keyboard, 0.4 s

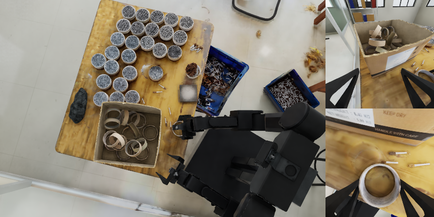R 96 1392 118, -49 87 -6, -12 0 99, 82. L 5 1276 -66, -79 37 49, 53 1 85, 99. Camera 1413, 0 99 16, 100 0 0

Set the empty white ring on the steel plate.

R> d6 r28 w20 k1 e5 x11
